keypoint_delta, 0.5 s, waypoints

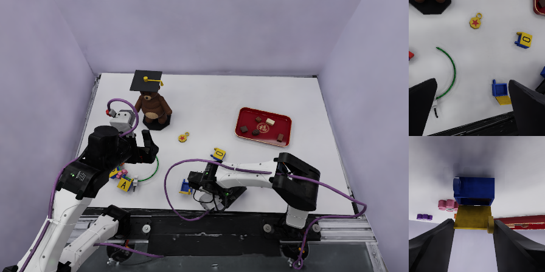R 130 895 333, 35 90 26, -63 2 77, 43. L -194 698 379, 32 54 78, 94 -24 -22, 87. Camera 949, 0 86 52, 100 0 0

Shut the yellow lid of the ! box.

R485517495496500510502496504 L500500500
